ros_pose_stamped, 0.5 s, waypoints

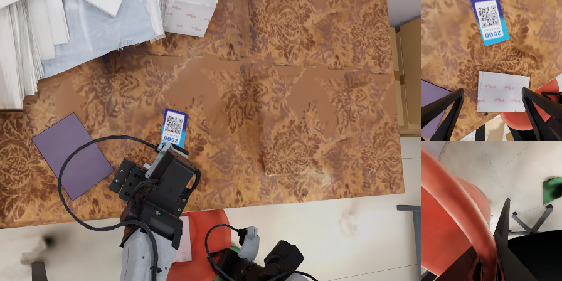R 99 -225 -89, 17 24 -95, -50 -82 -30, 17. L 298 -33 45, 25 -29 -92, -47 -87 14, 98. Camera 299 195 856, 9 -41 -91, -5 -91 41
right_pose: {position: {x: 0.0990, y: -0.2247, z: -0.0894}, orientation: {x: -0.951, y: 0.268, z: -0.052, w: 0.142}}
right_gripper: {position: 0.0166}
left_pose: {position: {x: 0.2976, y: -0.0333, z: 0.0447}, orientation: {x: 0.954, y: -0.228, z: 0.159, w: 0.113}}
left_gripper: {position: 0.0977}

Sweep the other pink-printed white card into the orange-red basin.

right_pose: {position: {x: 0.0992, y: -0.2250, z: -0.0892}, orientation: {x: -0.952, y: 0.268, z: -0.052, w: 0.142}}
right_gripper: {position: 0.0000}
left_pose: {position: {x: 0.2844, y: -0.0271, z: 0.0446}, orientation: {x: 0.942, y: -0.278, z: 0.142, w: 0.123}}
left_gripper: {position: 0.0981}
